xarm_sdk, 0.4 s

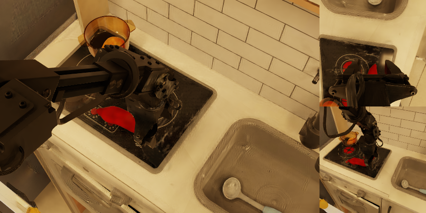R 284 9 124, 9 2 -100, -98 -17 -10, 45. Camera 44 -179 689, 41 31 -86, 60 -80 0
arm.set_servo_cartesian([283.7, 9.2, 124.4, -174.5, 0.2, -80.3])
arm.set_gripper_position(743)

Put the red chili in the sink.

arm.set_servo_cartesian([274.2, 76.3, 135.8, -172.3, 0.1, -76.1])
arm.set_gripper_position(754)
